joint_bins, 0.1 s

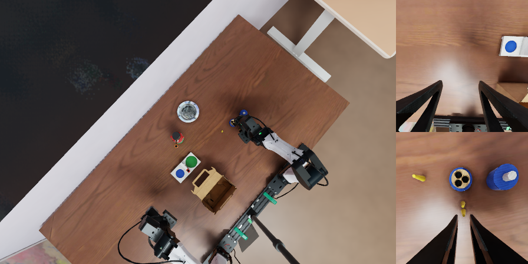R joints -7 92 44 -25 0 0, 308 -294 40, 30 -5 -95, -13 -99 1, 22. L joints 5 89 78 -64 1 6, 328 284 183, 25 1 -97, -1 -100 -1, 61. Camera 358 -5 1345, 10 -9 -99, -75 -66 -1

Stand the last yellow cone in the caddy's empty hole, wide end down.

127 128 128 128 128 128 58 128 128 128 128 128 128 163
